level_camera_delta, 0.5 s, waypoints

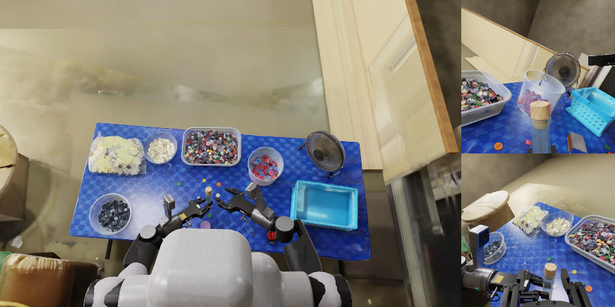R -14 1145 255, -79 34 51, 61 34 72, 50. L -82 1292 261, 79 23 57, 61 -37 -70, 25. Camera 1419, 1 94 34, 100 -1 0

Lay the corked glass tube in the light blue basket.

R501500499500500500499 L540395493482506445475
